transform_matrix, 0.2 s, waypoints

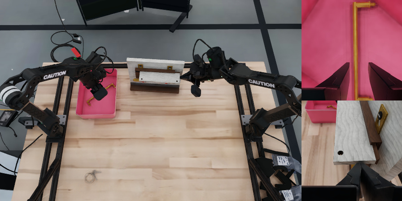R 206 -128 165, 17 82 -55, 99 -15 8, 0. L 207 278 58, 10 -14 -99, -77 -63 1, 21. Camera -305 10 1041, 41 0 -91, 0 -100 -1
right matrix: 0.013 0.985 0.172 0.206 0.554 -0.150 0.819 -0.128 0.833 0.084 -0.547 0.165; gripper: 0.000
left matrix: 0.626 -0.773 0.102 0.207 -0.761 -0.634 -0.138 0.278 0.172 0.009 -0.985 0.058; gripper: 0.021

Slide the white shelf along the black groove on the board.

right matrix: 0.017 0.986 0.164 0.206 0.546 -0.147 0.825 -0.126 0.838 0.076 -0.541 0.166
left matrix: 0.626 -0.773 0.103 0.207 -0.761 -0.634 -0.138 0.278 0.172 0.008 -0.985 0.058; gripper: 0.020
